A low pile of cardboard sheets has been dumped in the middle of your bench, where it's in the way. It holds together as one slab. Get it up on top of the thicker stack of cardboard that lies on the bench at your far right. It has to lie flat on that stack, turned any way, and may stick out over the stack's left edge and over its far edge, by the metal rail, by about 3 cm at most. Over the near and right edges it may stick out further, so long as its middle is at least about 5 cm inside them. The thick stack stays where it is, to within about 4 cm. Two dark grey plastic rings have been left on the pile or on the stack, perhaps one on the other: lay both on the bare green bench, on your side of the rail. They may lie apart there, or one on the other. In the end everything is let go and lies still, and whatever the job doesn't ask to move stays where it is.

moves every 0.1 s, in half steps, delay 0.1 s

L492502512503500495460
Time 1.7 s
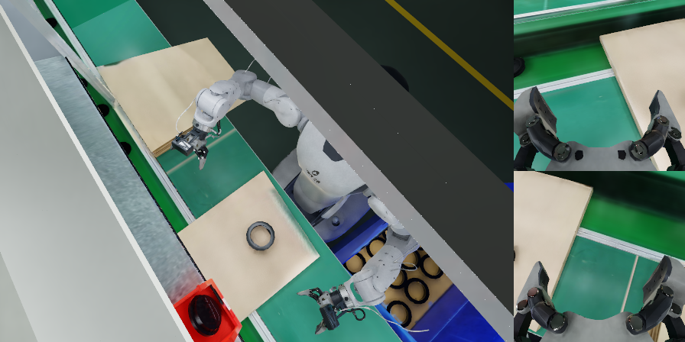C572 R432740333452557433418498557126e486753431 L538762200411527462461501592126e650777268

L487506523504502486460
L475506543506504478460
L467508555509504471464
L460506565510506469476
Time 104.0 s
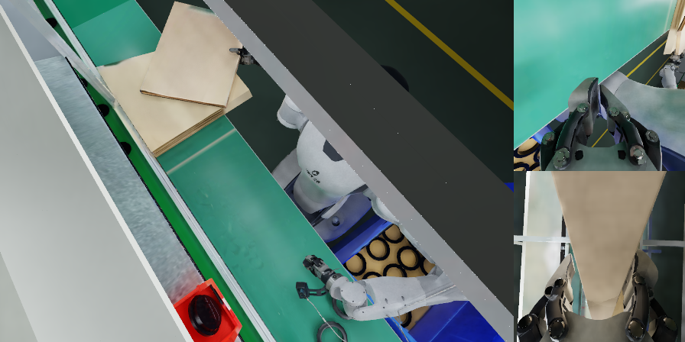C572 R463794509401495516495600502064e567761444 L547778249454570555469430564000e652717232

R572504503
R572502503
R563502503
R569476499
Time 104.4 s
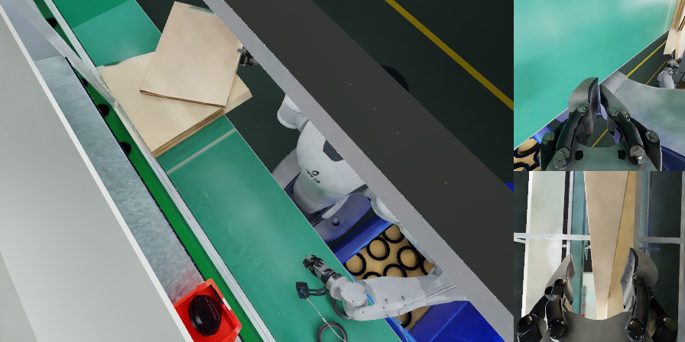C572 R475794508401495516495600502064e574760440 L547778249454570555469430564000e652717232

R581452496
R557464501
R521490503
hold
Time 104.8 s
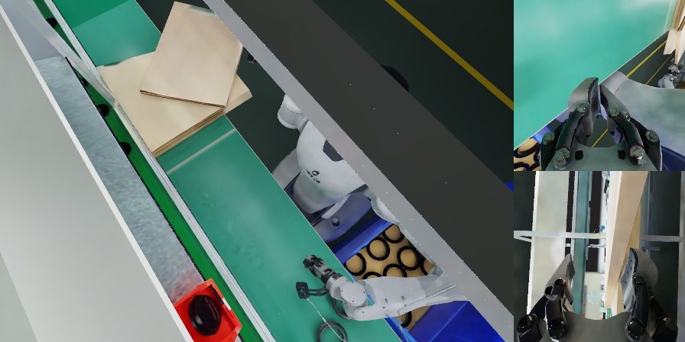C572 R486788507402495517495600503064e581755437 L547778249454570555469430564000e652717232

R505504503
R505504503
R505504503
R505504503
R505504503
R504504502
R503502504
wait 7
L500500500500500500540
L500500500500500500540
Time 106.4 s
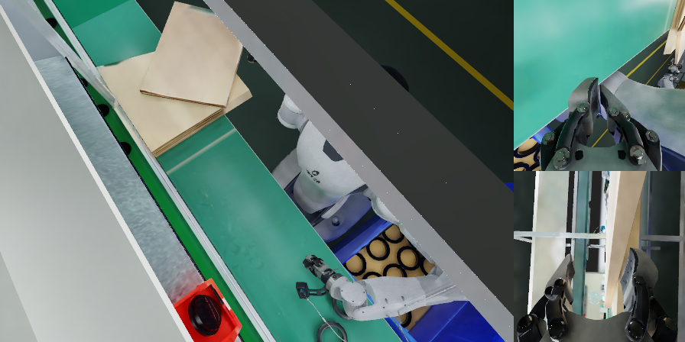C572 R486788508402495517495600502064e582755437 L547778249454570555469430564004e652717232

L500500500500500500540
L500500500500500500540
L500500500500500500540
L500500500500500500540
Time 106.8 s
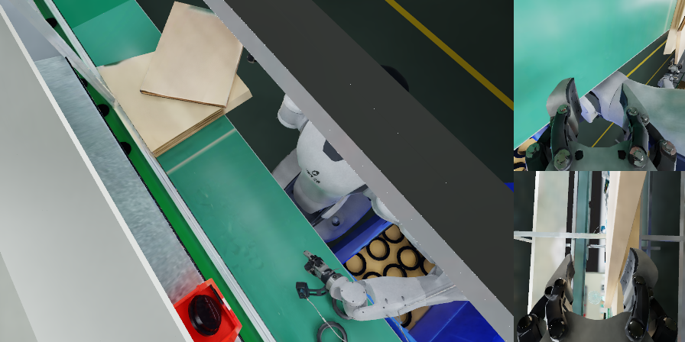C572 R486788508402495517495600502064e582755437 L547778249454570555469430564061e652717232

L500500500500500500540
L500500500500500500540
L500500500500500500529
L500500500500500500515
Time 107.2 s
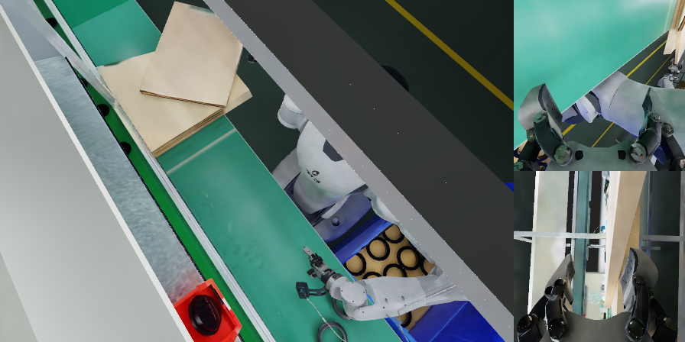C572 R486788508402495517495600502064e581755437 L547778249454570555469430564116e652717232

L500500500500500500505
hold
hold
hold
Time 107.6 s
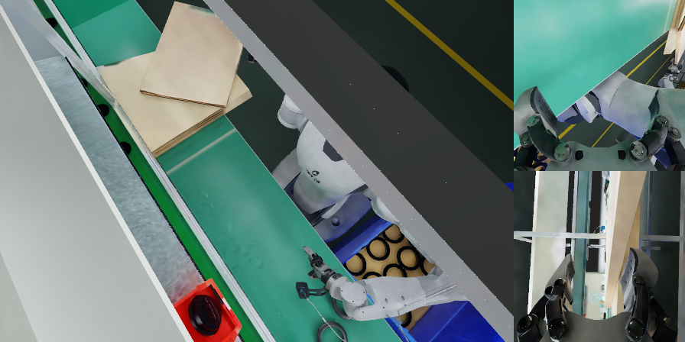C572 R486788508402495517495600502064e581755437 L547778249454570555469430564126e652717232

hold
hold
hold
hold
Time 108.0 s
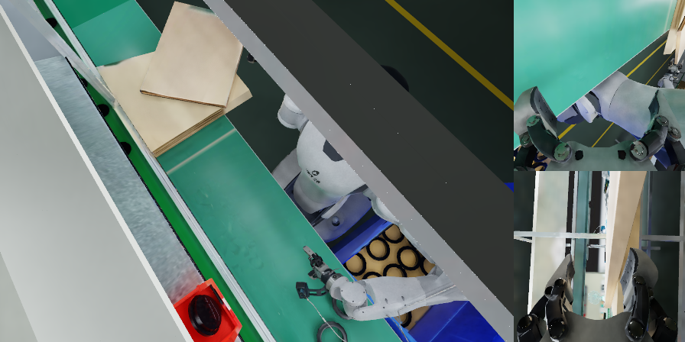C572 R486788508402495517495600502064e581755437 L547778249454570555469430564126e652717232

hold
hold
hold
hold
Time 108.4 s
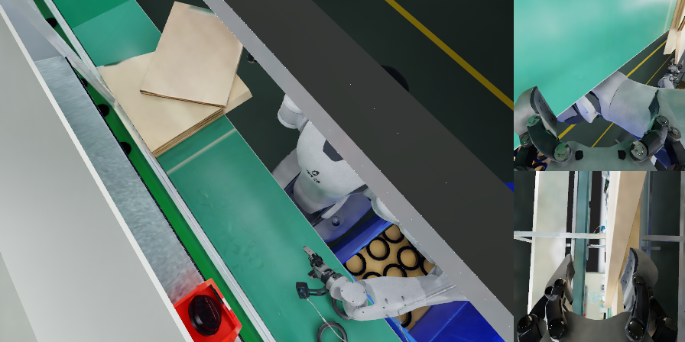C572 R486788508402495517495600502064e581755437 L547778249454570555469430564126e652717232

hold
hold
hold
hold
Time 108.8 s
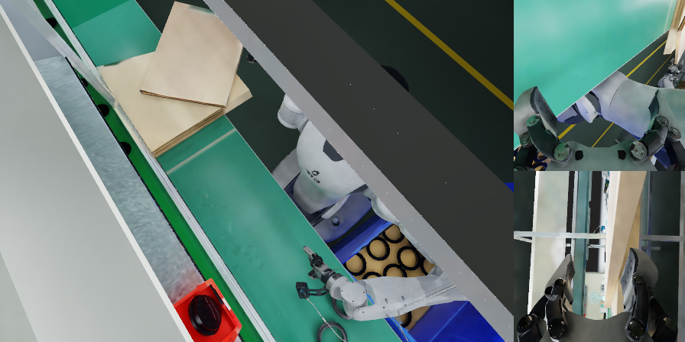C572 R486788508402495517495600502064e581755437 L547778249454570555469430564126e652717232

done
